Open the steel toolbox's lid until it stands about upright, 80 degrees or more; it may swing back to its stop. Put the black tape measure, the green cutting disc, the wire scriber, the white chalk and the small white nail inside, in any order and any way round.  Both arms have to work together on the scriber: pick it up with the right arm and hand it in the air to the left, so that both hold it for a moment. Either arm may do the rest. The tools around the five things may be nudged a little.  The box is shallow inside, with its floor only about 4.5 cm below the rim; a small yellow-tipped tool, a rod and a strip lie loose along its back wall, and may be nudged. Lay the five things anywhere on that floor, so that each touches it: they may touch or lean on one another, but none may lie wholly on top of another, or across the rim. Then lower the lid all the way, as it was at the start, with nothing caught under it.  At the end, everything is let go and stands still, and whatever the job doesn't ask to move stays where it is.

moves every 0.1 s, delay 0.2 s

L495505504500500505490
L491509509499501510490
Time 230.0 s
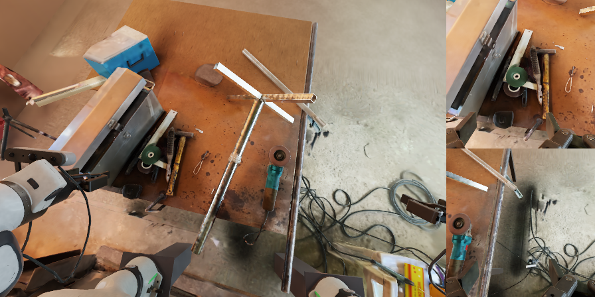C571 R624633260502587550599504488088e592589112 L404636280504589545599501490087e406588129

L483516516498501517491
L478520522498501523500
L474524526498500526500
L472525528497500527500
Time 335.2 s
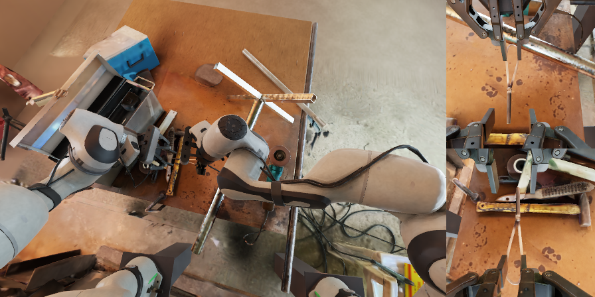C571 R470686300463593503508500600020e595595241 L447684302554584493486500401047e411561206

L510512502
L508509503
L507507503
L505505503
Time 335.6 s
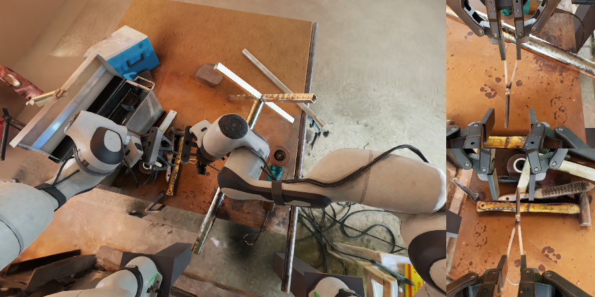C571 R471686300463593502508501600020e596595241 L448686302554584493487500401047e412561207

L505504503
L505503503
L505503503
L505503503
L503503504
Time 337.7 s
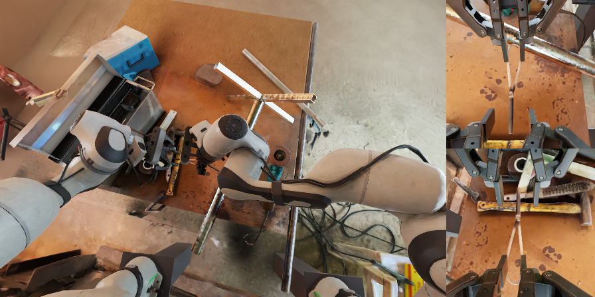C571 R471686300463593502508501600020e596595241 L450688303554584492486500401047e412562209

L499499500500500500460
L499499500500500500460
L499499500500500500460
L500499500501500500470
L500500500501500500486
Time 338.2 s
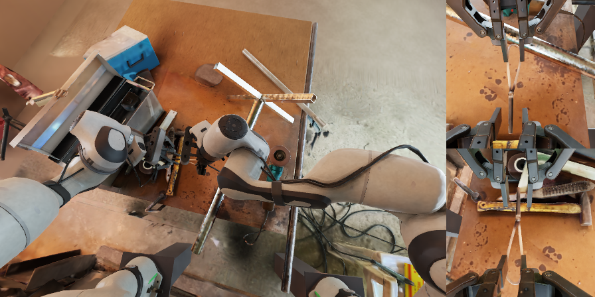C571 R471686300463593502508501600020e596595241 L450687303555583492486500401021e412562209

L500500499500500500493
L500500499500500500494
L500500499500500500494
L500500499500500500494
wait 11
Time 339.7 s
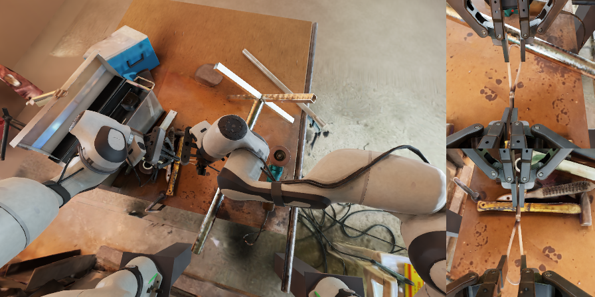C571 R471686300463593502508501600020e595595241 L450687303555583492486500401005e412562209

hold
R500500501500500501534
R500500501500500501534
R500500501500500500534
R500500499500500500523
R499500496499499500511
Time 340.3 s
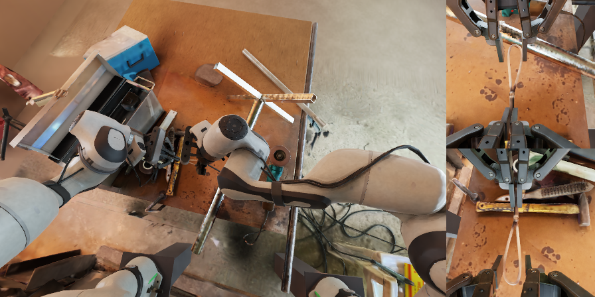C571 R471686301462593503509500600037e595595241 L450687303555583492486500401005e412562209

R499500496
R499500496
R499500496
R499500496
R499500496
R500501497
R500501497
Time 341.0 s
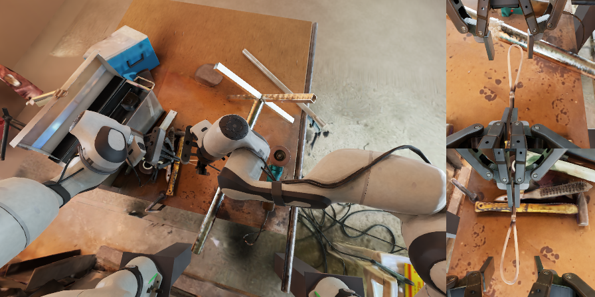C571 R471686301462593504509500600054e595595241 L450687303555583492486500401005e412562209

R501502498
R500501499
R505491499
R509480499
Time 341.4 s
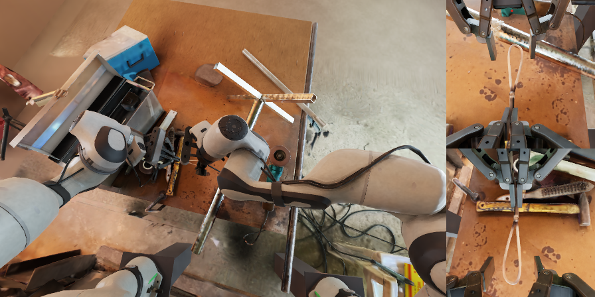C571 R471686300463593503508500600054e596595241 L450687303555583492486500401005e412562209

R518469498
R527463498
R527470498
R533474495503500498500 L491496503500496501494
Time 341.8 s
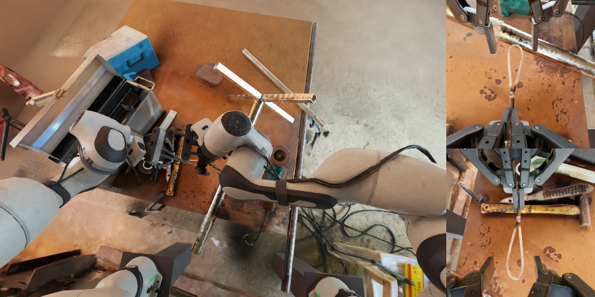C571 R472680299461592501508503600054e598593240 L450687303555583492486500401005e412562209

R536478492503500497500 L483493507500492501494
R542480490502500498500 L471488511500487501494
R547481490503500498500 L462485514500482502494
R550481491503500498500 L457483516499480502494
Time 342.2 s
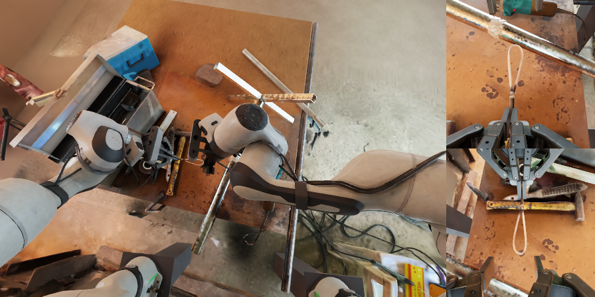C571 R479672298460592501508503600054e605588235 L448687304555583494488500401005e411562209

R551482491503500497500 L455483517499479502494
R550483491503500497500 L455483517499478502494
R548483491503501497500 L455484518499478502494
R535488495503501498500 L455486518499478502494
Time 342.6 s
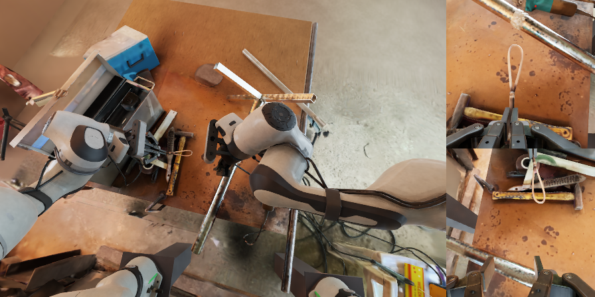C571 R492666294460592500508503600054e615582228 L436681309555584503506500400005e410561205

R522493499503501498500 L455486518498478502494
R510498502503500498500 L454488518498478502494
R502499504503500498500 L454488519498478502494
R500497506503500498500 L452489520498478503494
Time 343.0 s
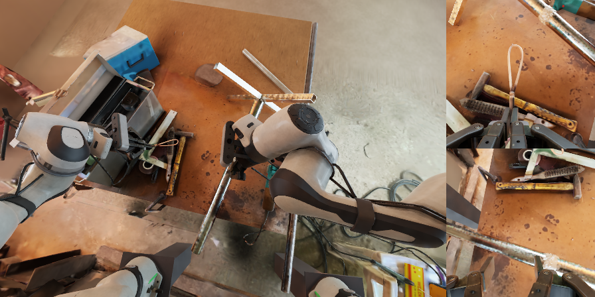C571 R502663291461592500508503600054e622578221 L423677314552584514527500404005e409560201

R500495507503501499500 L452490521498479503494
R500495508503501499500 L451491522498479503494
R500496508503501499500 L449492522498479503494
R500496508 L448494523498480503494
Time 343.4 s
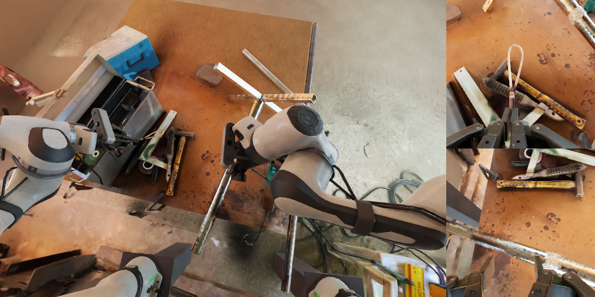C571 R503663290462592500508503600054e622577220 L410673318548584524547499412005e408560200

R500497507 L447496523498480503494
R500498505 L447499524497480503494
R500500503 L446502525497480503494
L446505526496480502494
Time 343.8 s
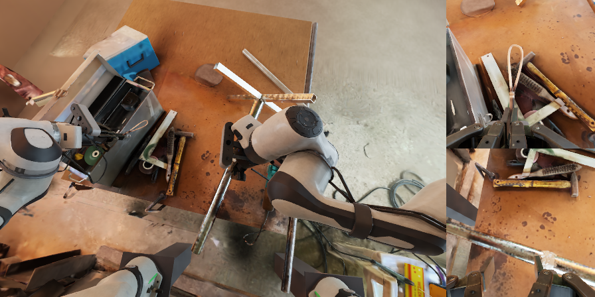C571 R503662292463593503509500600054e620575219 L396670322541585534563500423005e407560199

L445508527496480502494
R498500499 L444511528496478502494
R497500498 L444514529496477503494
R497500498 L450523528496481503494
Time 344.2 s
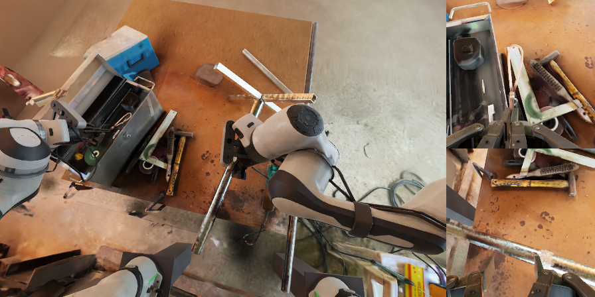C571 R503662293463593504509500600054e620575218 L383668326533585541578500437005e406560201

R497500498 L455532526496485502494
R497500498 L466543522497491502494
R498500499 L474547519497494501494
L483542518498496501494
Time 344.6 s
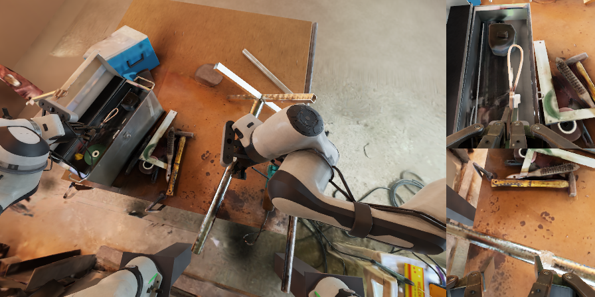C571 R503662293463593504509500600054e620575218 L371672331524586544588500452005e403562207

L487537517
L490531517
L492527516
L494524516
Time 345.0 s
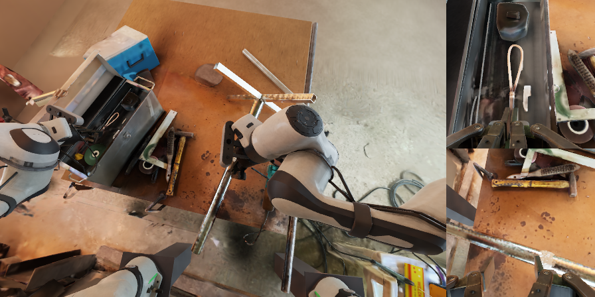C571 R503662292463593503509500600054e620575219 L367683331522587543590499456005e401564214

L494522515
L494520515
L494519515
L494519515
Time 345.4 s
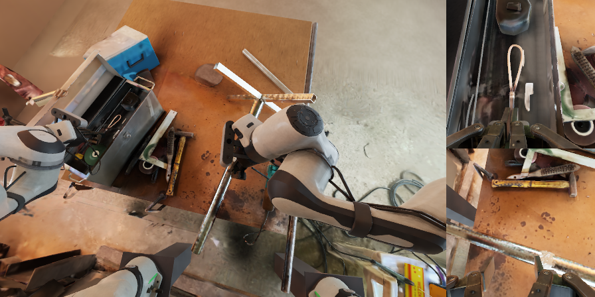C571 R503662292463593503509500600054e620576219 L367688332523587543590498456005e400565217

L494519515
L494518514
L493515514
L493513514
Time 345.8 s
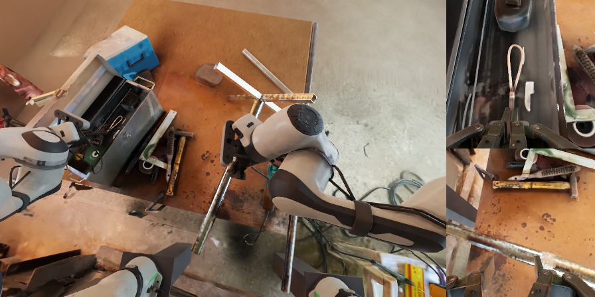C571 R503662292462593503509501600054e620576219 L367691332523587543590498456005e399566219

L493510514
L493510514
L494510514
L494510513
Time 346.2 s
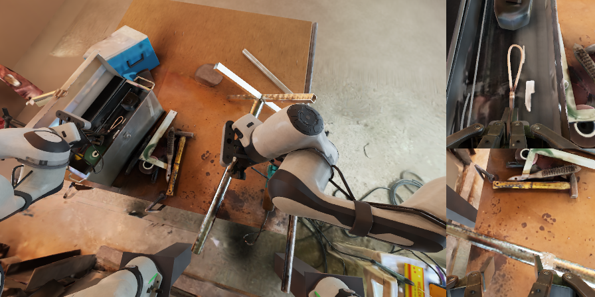C571 R502662292462593503509501600054e620576219 L367692332523587543590498456005e399566220

L495510512
L496509509
L498505505
L500501502
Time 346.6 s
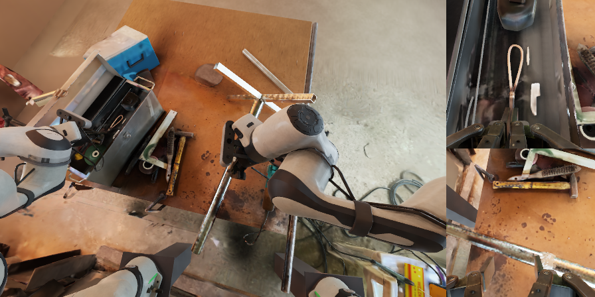C571 R502662292462593503509501600054e620576219 L365693334522587544590500456005e398567222

L501498499
L502497497
L502497497
L502497497
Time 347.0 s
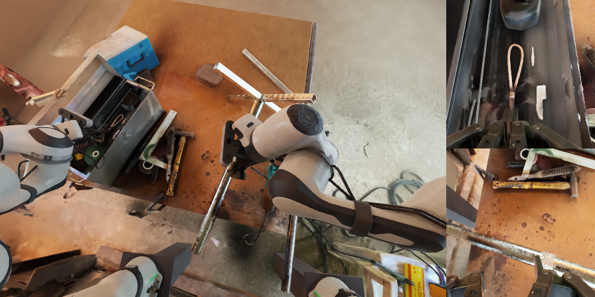C571 R502662292462593503509501600054e620576219 L365695336521587543590500456005e397568225

L502497497
L501497497
L501497496
L501497496
L501497496
L501498496
L501499496
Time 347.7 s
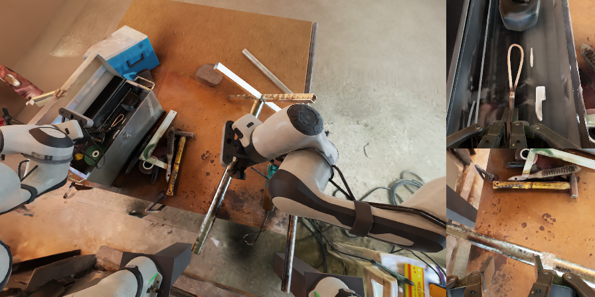C571 R502662292462593503509501600054e620576219 L365695336521587544590500456005e398568225

L501500496
L500500497
hold
hold
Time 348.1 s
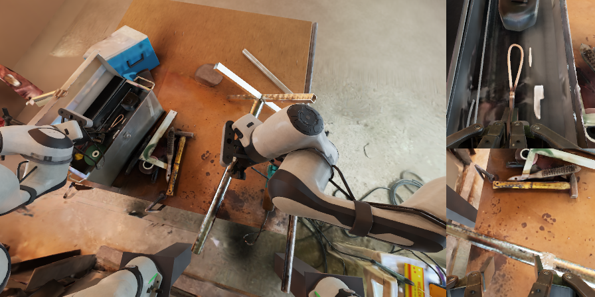C571 R502662292462593503509501600054e620576219 L365694336521587544590500456005e398568224

hold
hold
L500500501500500500540
L500500501500500500540
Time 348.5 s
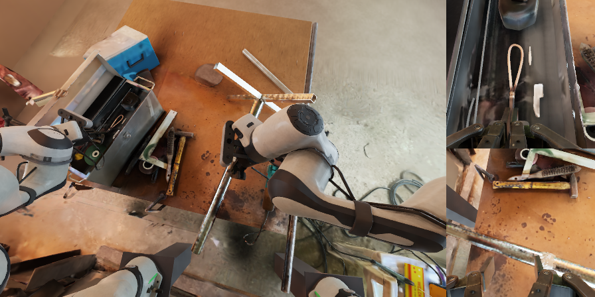C571 R502662292462593503509501600054e620576219 L365694335521587544590500456005e398568223

L500500501500500500540
L500500501500500500540
L500500501500500500533
L500500501500500500520
